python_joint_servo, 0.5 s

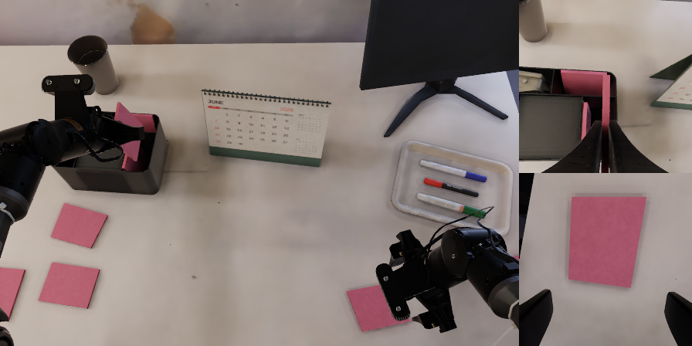R joints 11 73 -31 9 55 -104, 158 -247 74, -3 10 -99, 96 29 0, 90. L joints 1 86 -67 -18 38 14, 406 263 218, 62 -15 -77, -9 -99 12, 5. Camera 4 -4 849, 44 2 -90, 0 -100 -2
right.servo_j([0.200, 1.278, -0.546, 0.150, 0.954, -1.809])
right.gripper.move(0.090)
left.servo_j([0.024, 1.496, -1.161, -0.316, 0.663, 0.246])
left.gripper.move(0.005)

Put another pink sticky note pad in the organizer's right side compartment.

left.servo_j([0.034, 1.508, -1.049, -0.383, 0.555, 0.335])
left.gripper.move(0.000)
